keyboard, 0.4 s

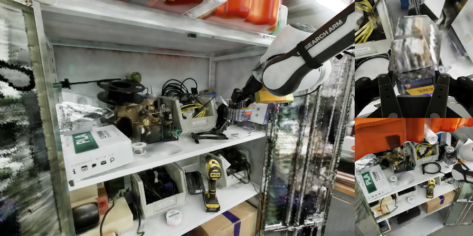R 266 104 727, -19 70 69, 97 1 26, 55. Camera 572, 0 21 98, 100 0 0

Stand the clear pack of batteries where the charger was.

> a41 s23 e1 x40
